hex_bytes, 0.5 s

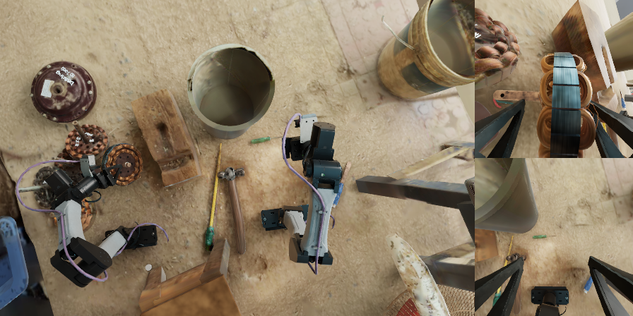R 211 990 111, -8 90 44, 99 2 14, 90. L -465 1196 25, 48 65 59, 81 -58 -2, 89. Camera 1305, 1 100 5, 100 -1 0

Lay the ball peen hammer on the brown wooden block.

8008008008008008000007FDA5D4E19337E2807004
